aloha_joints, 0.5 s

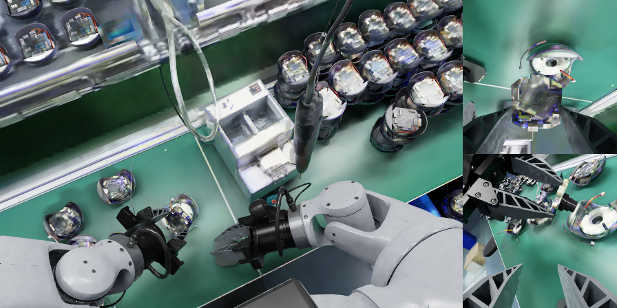R joints 47 43 -101 -126 46 24 30, 181 -28 80, 25 88 -40, 62 -47 -63, 33. L joints -27 -65 75 -137 93 16 -25, 256 19 95, 26 -59 -76, 93 36 4, 45. Camera 94 -15 802, 32 -15 -94, -43 -90 0
[-0.465, -1.138, 1.306, -2.385, 1.619, 0.281, -0.441, 0.55, 0.812, 0.758, -1.759, -2.195, 0.811, 0.413, 0.523, 0.40]

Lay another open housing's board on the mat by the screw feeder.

[-0.286, -0.979, 1.502, -2.336, 2.172, 0.620, -0.647, 0.43, 0.836, 0.868, -1.744, -2.109, 1.080, 0.527, 0.582, 0.40]
